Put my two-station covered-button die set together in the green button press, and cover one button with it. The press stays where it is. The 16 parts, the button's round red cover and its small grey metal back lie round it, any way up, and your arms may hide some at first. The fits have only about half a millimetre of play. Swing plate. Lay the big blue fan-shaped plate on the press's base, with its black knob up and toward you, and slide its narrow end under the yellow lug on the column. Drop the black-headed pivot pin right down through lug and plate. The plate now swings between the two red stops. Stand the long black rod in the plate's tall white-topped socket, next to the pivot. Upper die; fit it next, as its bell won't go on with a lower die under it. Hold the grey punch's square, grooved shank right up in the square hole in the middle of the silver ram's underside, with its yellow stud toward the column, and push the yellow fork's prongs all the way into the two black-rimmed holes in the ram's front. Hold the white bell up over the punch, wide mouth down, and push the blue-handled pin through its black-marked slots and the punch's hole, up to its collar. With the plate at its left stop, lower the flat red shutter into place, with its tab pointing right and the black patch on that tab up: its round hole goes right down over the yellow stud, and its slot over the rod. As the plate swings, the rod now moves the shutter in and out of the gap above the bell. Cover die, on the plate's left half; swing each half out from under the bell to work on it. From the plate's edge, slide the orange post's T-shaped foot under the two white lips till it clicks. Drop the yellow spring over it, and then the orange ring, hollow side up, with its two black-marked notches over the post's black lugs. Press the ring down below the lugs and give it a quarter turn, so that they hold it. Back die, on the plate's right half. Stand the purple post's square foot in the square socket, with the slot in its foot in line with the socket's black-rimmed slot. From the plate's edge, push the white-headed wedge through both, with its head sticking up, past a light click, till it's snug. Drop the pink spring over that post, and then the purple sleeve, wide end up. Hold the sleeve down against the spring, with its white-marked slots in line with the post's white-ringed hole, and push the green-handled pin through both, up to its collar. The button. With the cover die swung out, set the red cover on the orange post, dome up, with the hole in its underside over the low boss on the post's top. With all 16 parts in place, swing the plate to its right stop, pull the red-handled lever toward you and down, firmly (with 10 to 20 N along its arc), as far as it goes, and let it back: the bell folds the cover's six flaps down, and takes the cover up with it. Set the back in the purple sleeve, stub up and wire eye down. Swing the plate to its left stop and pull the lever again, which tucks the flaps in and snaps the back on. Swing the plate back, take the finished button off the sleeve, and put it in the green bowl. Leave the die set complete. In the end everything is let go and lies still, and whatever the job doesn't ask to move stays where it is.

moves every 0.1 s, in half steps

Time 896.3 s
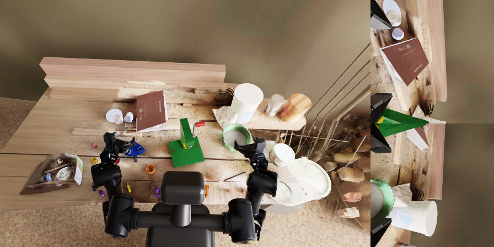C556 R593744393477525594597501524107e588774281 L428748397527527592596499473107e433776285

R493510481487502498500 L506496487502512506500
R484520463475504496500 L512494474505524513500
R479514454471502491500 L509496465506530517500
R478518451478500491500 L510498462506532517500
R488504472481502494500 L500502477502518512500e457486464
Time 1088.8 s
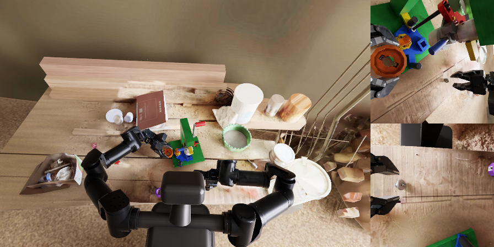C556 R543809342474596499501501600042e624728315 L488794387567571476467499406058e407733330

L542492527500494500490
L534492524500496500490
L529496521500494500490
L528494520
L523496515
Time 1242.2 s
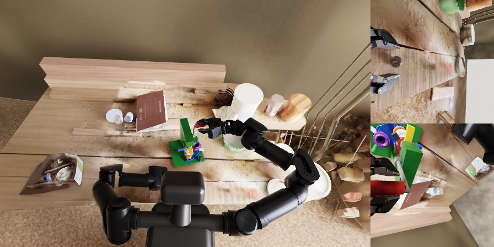C556 R529730399423552537482426565037e629701315 L539814341586551504504500400049e414750323

R518520451526500508500 L525514499500496500500
R516526451525500506500 L520512501
R515532454524500506500 L518512502
R513536455524500506500 L510506503
R514542457524500506500 L505500502
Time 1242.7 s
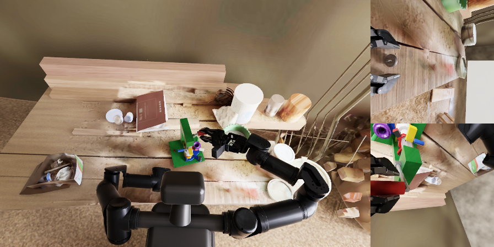C556 R532733389420534549488410542038e636704302 L543816341586551505505500400049e419753324

R513546459524500506500 L501498504500498500463
R514550461522500507500 L501498502500498500463
R510550464519500506500 L500498500498500501473
R509548471517500505500 L500498500498500501487
R506536481507500502500 L501498502500500500487
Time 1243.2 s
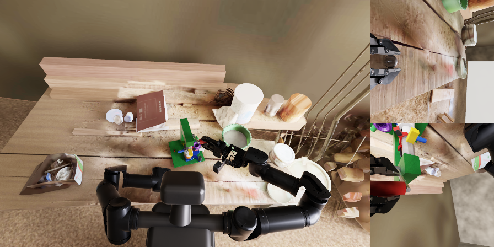C556 R534740382418517555494402521038e638707294 L543816341586551505506500400025e419753324

R505532485503502501500 L501498502500500500487
R504528488507502502500
R504526488
R503526490
R504524492
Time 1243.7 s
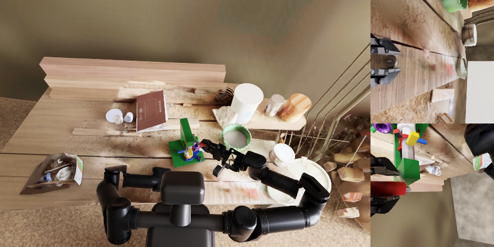C556 R535743380418513556496401517038e638708293 L543816341586551505506500400025e419753324

R504526492499500498500
R504526492
R504526492
R505530490
R505530490
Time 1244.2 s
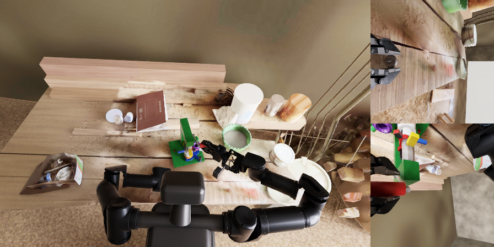C556 R535744380418511556496401514040e638709293 L543816341586551505506500400025e419753324

R504528492
R504528492495500498500
R504528492495500498500
R504528492492500496500
R504528492492500496500
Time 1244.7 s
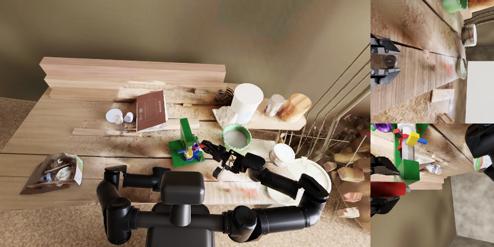C556 R535744380418510556497401513040e638709293 L543816341586551505506500400025e419753324

R504528492492500496500
R504528492492500496500
R504528492492500496500
R501514496497500499500
R500500500500500500500
R499490509486500497500
R498480518471500491500
R495466527469500490500
R493454534471500489500
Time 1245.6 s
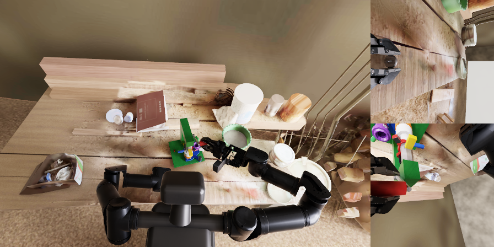C556 R534741383419526553492406534039e637707296 L543816341586551505506500400025e419753324

R492454541469500490500
R489456546469500490500
R487462552469500490500
R487466553469500490500
R486472554469500490500
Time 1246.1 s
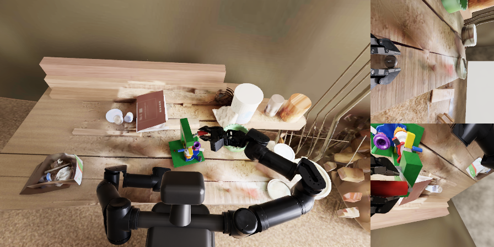C556 R531734395423550539483425564038e632702309 L543816341586551505506500400025e419753324

R484476557469500490500
R494470549474500492500
R506462540481500494500
R533458514489500500500
R550456492495502504500
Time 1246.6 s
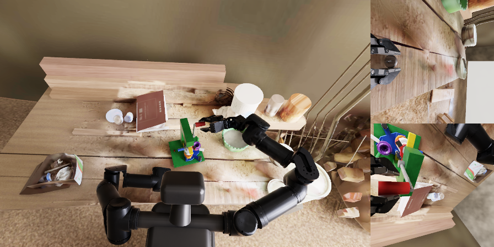C556 R534728401425559529480437575038e628699317 L543816341586551505506500400025e419753324

R557460486498504505500
R562476482490504512491
R566490478480506520491
R556502490484508514494
R551508488483506517500
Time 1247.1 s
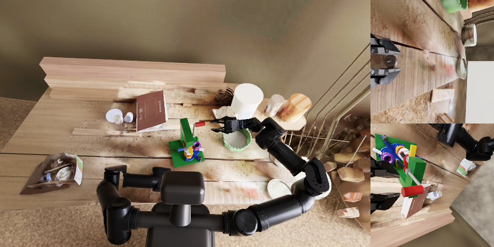C556 R547724396419553525490445583029e634700307 L543816341586551505506500400025e419753324

R554508478475506524500
R560520478471510525500
R546526475471508525500
R528534471470508524500 L499470503502500499490
R517538470472508523500 L499440503503500497490
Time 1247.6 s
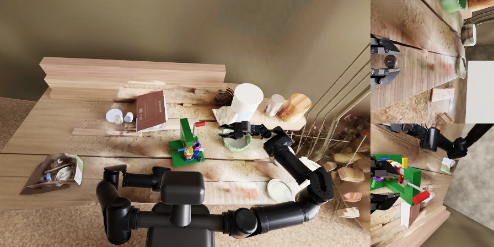C556 R557729389409537519507469595029e637703299 L543811341586550505506500400025e417752324

R507528478482504515500 L500446506
R502532476480506516500 L497454514515496488490
R497534469477506523500 L492450520525492480490
R496546461471506525500 L490450519527492475490
R497548463469508526500 L491458516527492473490
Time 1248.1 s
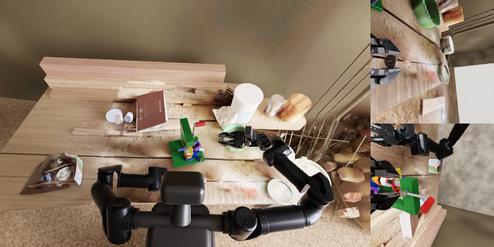C556 R557738382404523518516491598029e638706294 L542796346593531519513519403025e412750321

R496546461469508526500 L490462514525492476490
R498548460469506526500 L488464515525492476490
R497548463471506525500 L490460519527492475490
R497548463470508524500 L489462521527490475490
R496546461468508524500 L490460520527490475490
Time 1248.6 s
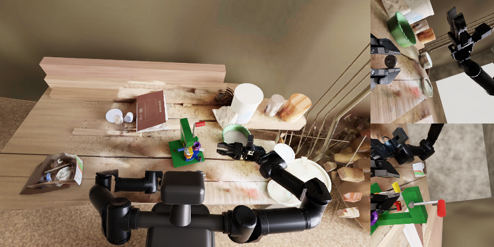C556 R556748373402505520521521595029e639710291 L540785351595503530527539412025e411753317

R496546461469506526500 L490460520527490475490
R496548461469506526500 L492458520527492475490
R496548461469506526500 L492458520527492475490
R496546459469506526500 L493458522527492473490
R494546460469506526500 L493458522527492473490e528510513
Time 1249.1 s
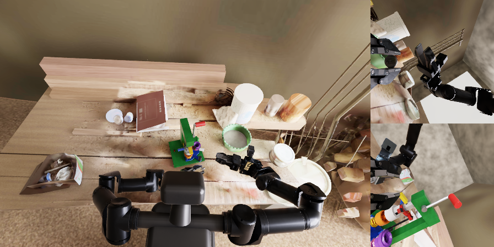C556 R556757366404490526519547586029e638713290 L538774356591475534542550424025e414756317

R494546460471506525500 L493460522527492475490e529508515
R495546462471506525500 L493462517526492478490
R491546463469506526500 L496480512515494488490
R490542465471506525500e492518518 L499496504
R491528476482504515500e495512515
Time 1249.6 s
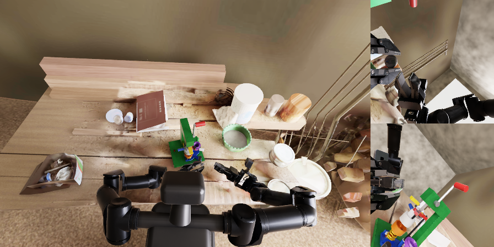C556 R554768357410477536511570571029e637718291 L537767359585460533552554434025e419757319

R481508494493500505500
R476492509498500505500
R474492510
R478494510
R484494508499502503500
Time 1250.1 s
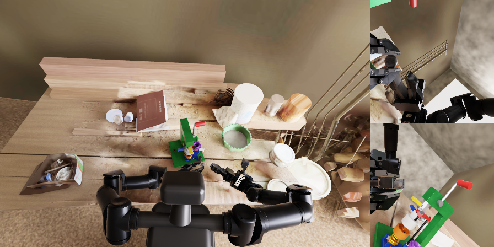C556 R549769358410476537509572568029e636720294 L537767359585460533552555434025e419757318

R485494505
R487494505
R487494505
R488494507499500503500
R489494506
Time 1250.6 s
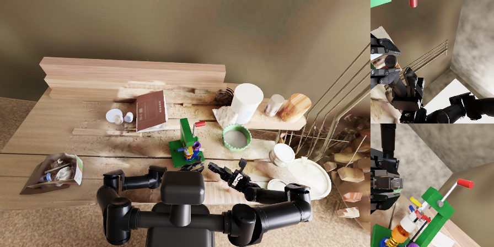C556 R546768358411475538508573567029e635721296 L537767359585460533552554434025e419757318

R495496504
R499496503
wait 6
R489496504
R480494509
R476490509
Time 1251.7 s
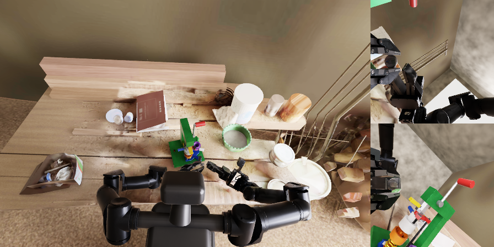C556 R544767360411475538508574567029e635721297 L537768359585460533552555434025e419757318

R485494505
R489494504
R489496504
R485494505
R485494505
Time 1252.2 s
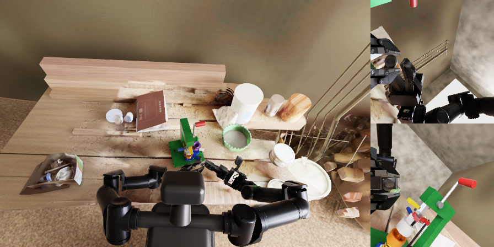C556 R541766361411475538508574567029e634722299 L537768359585460533552555434025e419757318

R485492505
R489494504
R494496500503500501471
R497498499503500501471
R497500499502498499482
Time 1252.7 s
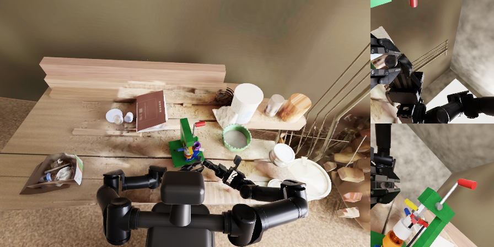C556 R539765362411474538508573568012e634722300 L537768359585460533552555434025e419757318

R497502499500498500490
R499502498500498500490
R499500496500500500490
hold
hold
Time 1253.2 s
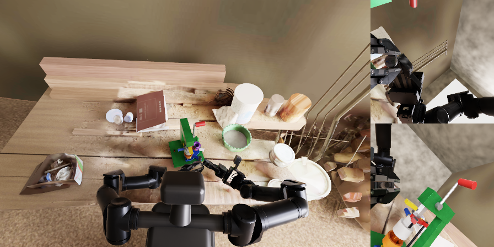C556 R539765362411474538508573568012e634722300 L537768359585460533552555434025e419757318

hold
hold
L500500500500502500514
L500500500500502500513
L501502502500500500510
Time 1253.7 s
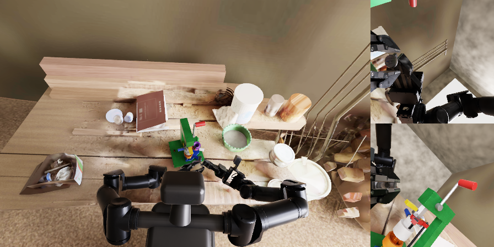C556 R539765362411474538508573568012e634722300 L537767359585459533551555434036e419757318

hold
hold
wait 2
L475512490
L448524479
L456526484
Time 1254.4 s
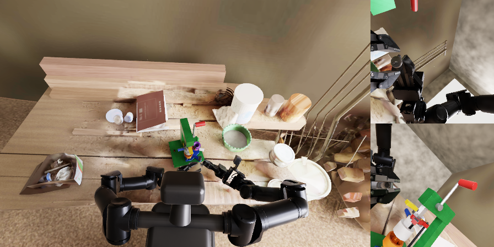C556 R539765362411474538508573568012e634722300 L532770357585459533552555434037e416757316

L474528499486492503500
L481532507477484502500
R511512526506498487490 L488538509472480504500
R520522550514496474490 L501536515467480503500
R530518570520498467490 L505528515469480503500
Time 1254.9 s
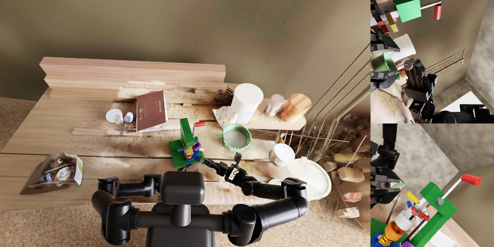C556 R541769367408483535515569571012e633721301 L529778360580471553561541432037e413758311

R528514573522498467490 L505526515471480502500
R518508551515498477490 L505514509481488500500
R517508551515498477490 L506514511481488500500e504502501
R517518560517496470490 L505524519474482503500
R514506550514498480490 L507514508482490502500
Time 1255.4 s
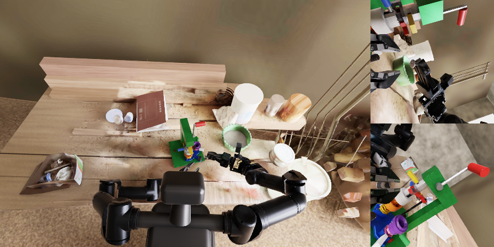C556 R546774380405502531527553580012e632719307 L530784364571486569569529434037e414760310

R503504548514498480490 L507512508481488500500
R498518554517496470490 L505524519473482501500
R489518564521496465490 L509524518470480500500
R478518563521496465490 L507524521471478502500
R464516558521496465490 L507524521469478503500
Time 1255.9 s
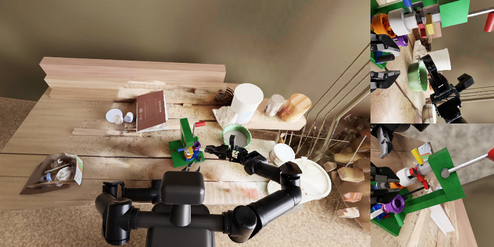C556 R543782394409526531538529588012e627717316 L531792369556509582581514443037e419763309

R456518554521496465490 L509522520469480503500
R446516549520494467490 L509522520471480502500
R443518548520494467490 L508522523473480501500
R462506531514496480490 L505512513483488500500
R467504527511496483490 L506512517483488500500
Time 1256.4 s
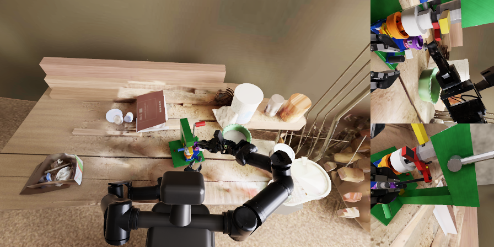C556 R533786402415542532539509592012e620715326 L532798373545527585588504452037e425766310

R469514531511498479490 L505522519479484501500
R463506528512496481490 L507514521484486502500
R480498516507498491490 L508514523490494502500e520500514
R496496506 L509510524
R501496504 L509506524
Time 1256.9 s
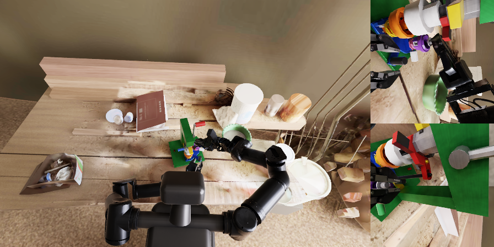C556 R529788406419549533538500592012e616714330 L534802378538536585591501458037e431767312

R501496502 L509506518498498501500
R501496502 L506504517
R501496504 L504504516
R499496503 L503504514
R499496503 L505504513
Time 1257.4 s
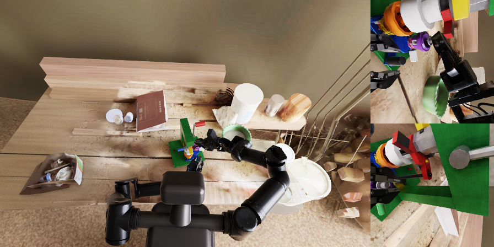C556 R529788406419549534538500592012e616714330 L536803381538537585591501459037e433767313

R499496503 L505502513499498498500
R501496502 L502502510
R499496503 L500500506
R499496503
R501496502
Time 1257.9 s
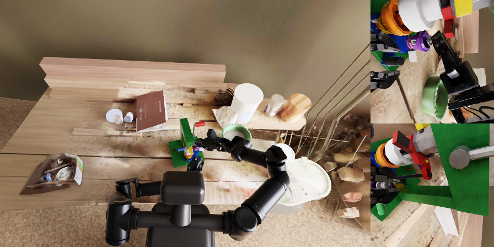C556 R529788406419549534538500592012e616714330 L536804383537537585592500460037e435767313

R501496502
R499496503
R499496503
R501496502
R501496502
R499496503
R499496503
R501496502
R501496502
R499496503
R499496503
R501496502
R501496502
R499496503
R499496503
R501496502
R501496502
R499496503
R499496503
R501496502
R501496502
R499496503
R499504503 L505504507
R497510503 L507506514
R498516501497500499490 L506506517
R498512501 L504504511
R500508500 L503504508
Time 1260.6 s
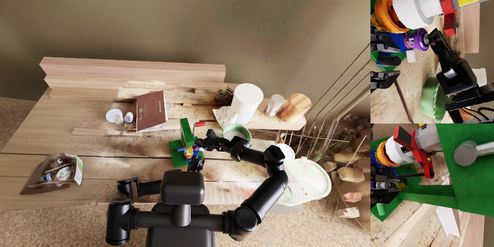C556 R528790407420549533538500592012e615715331 L537805386537537585592500460037e436767314

R500508500 L503504509
R500510500 L504504511
R499512498 L504504511
R499512498 L504504511
R499506498 L503502508
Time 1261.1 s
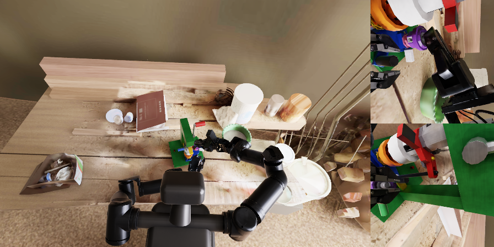C556 R529792407420549533538500592012e614716331 L538806388537537585592500460037e438767315

hold
hold
hold
hold
R500502500500500500514 L500502500498500501476
R500502500500500500511 L500502500498500501476
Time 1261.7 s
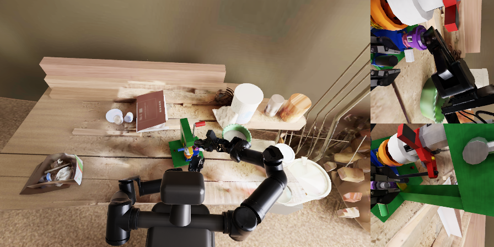C556 R528792407420549533538500592017e614716331 L539806388537538585592500460026e438767315

R500502500500500500509 L500500500500500500483
L500498500500500500492
L501498497500500500492
L502498499500500500492
L500498500
L500498500
L501498497
L501500497
L500498500
R514482493 L500498500
R529466487 L501500497
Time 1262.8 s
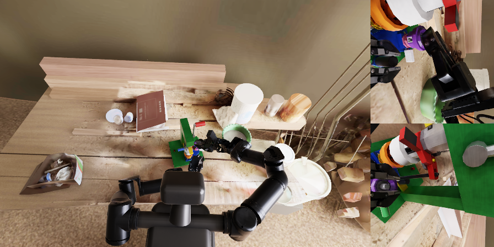C556 R530791405420549533538501592022e616715330 L538806388537538585592500460022e438767315

R541448485504498499500 L502498499
R544440482508496497500 L502498499
R537446484508496497500 L500498500
R523440487512492493519 L500498500
R511430483517488489519 L501498497
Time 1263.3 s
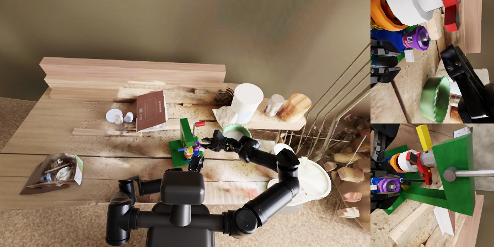C556 R538779401420551532533492594032e624708322 L538806388537538585592500460022e438767315

R505416485520488491514 L502498499
R504444492511492496500 L500498500
R504446492513492495500 L496500495500506500490
R505438485518488491500 L492500490500510500490
R505420483520486491500 L489500487500512500490
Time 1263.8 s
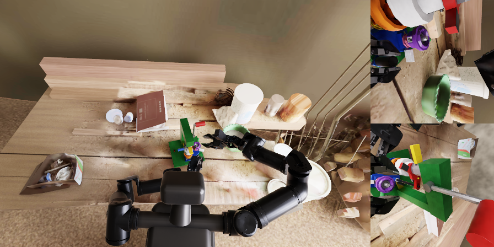C556 R539765397421553531522478595041e629701316 L538806387541538583590500456022e436766315

R505416485520488491500 L487502488500512500490
R503414486522488490500 L487502488501512502490
R503416486522486490500 L487502488501512502490e469484509
R503416486520486491500 L487502488500512500490
R505416485520486491500 L488502490500514500490
